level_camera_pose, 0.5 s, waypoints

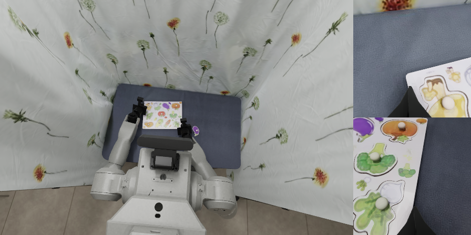R 67 1357 404, -12 62 77, 99 -1 16, 0. L -235 1349 557, 21 62 75, 96 1 -28, 0. Camera 1371, 2 95 32, 100 -2 0
R517839351488562577599499516000 L441837389521562575596501472000

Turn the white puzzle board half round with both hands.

R519836349488562577599500516000 L442835389523563574596500470000
